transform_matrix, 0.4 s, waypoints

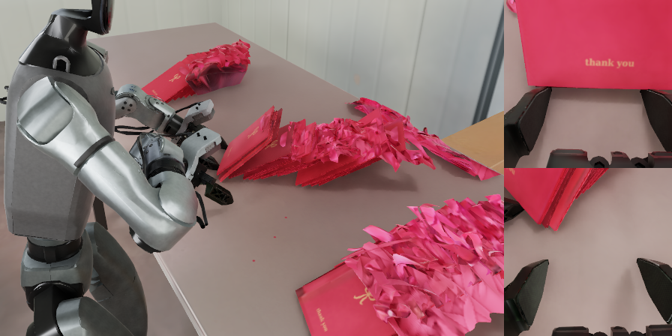R 211 28 19, 60 36 -71, 53 -85 2, 82. L 236 175 9, 80 -24 -55, -28 -96 0, 82. Camera 170 -725 522, 13 85 -52, 99 -15 0
right matrix: 0.599 0.529 0.601 0.211 0.390 -0.848 0.358 0.028 0.699 0.020 -0.715 0.019; gripper: 0.082
left matrix: 0.532 -0.284 0.798 0.236 -0.155 -0.959 -0.238 0.175 0.833 0.003 -0.554 0.009; gripper: 0.082

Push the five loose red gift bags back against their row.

right matrix: 0.600 0.529 0.600 0.210 0.391 -0.848 0.357 0.028 0.698 0.020 -0.716 0.019
left matrix: 0.541 -0.293 0.788 0.235 -0.160 -0.956 -0.245 0.174 0.826 0.006 -0.564 0.013
